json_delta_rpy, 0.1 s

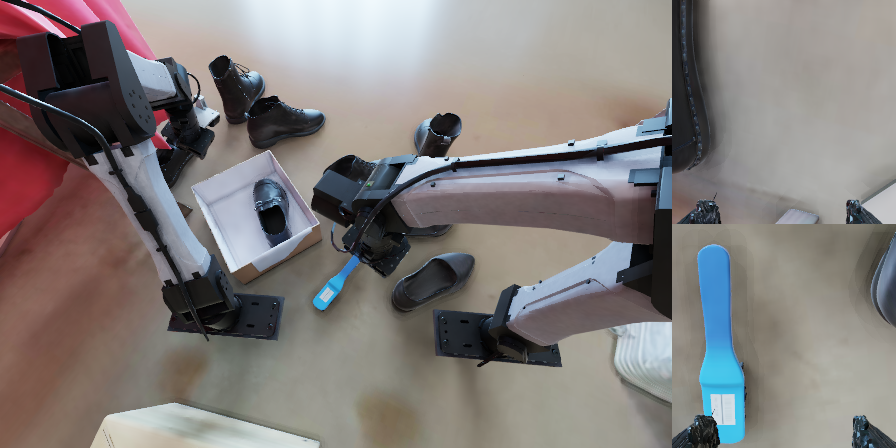R 124 -25 186, 7 -3 -100, -57 -82 -2, 46. L 408 455 145, 16 32 -93, -22 -91 -35, 44. Camera -77 14 714, 46 7 -89, 9 -100 -3

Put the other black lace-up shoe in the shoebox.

{"left": {"position": {"x": -0.7, "y": 13.8, "z": -2.5}, "rotation": {"roll": 0.0, "pitch": 0.2, "yaw": 1.2}, "grip": 0.47}}
